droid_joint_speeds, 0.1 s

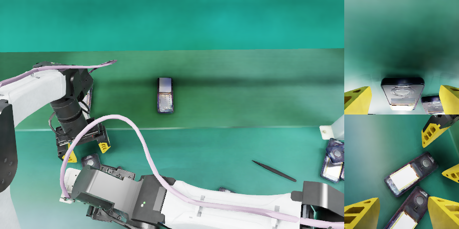R joints 74 110 78 -21 9 -8, 163 157 106, 31 54 -78, 95 -25 21, 50. L joints -12 119 79 -71 12 -29, 277 215 25, -38 -13 -91, 33 -94 0, 68. Camera 13 0 763, 45 -1 -89, -2 -100 0

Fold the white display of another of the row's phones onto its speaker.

[0.00, 0.00, 0.00, 0.00, 0.00, 0.00, 0.47, 0.00, 0.05, 0.03, -0.03, 0.01, 0.02, 0.27]
